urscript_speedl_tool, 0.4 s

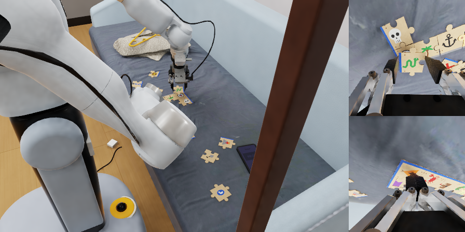R -15 812 829, 30 88 37, -78 0 63, 0. L 13 779 1113, 0 99 12, -100 0 -5, 50. Camera 823, -1 64 77, 100 1 0

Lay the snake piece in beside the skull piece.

speedl(in_tool([0.000, 0.000, 0.000, 0.00, 0.00, 0.00]), a=5) # right
rq_move(255) # right
speedl(in_tool([0.101, -0.060, -0.005, -0.07, -0.03, -0.45]), a=5) # left
rq_move(152) # left
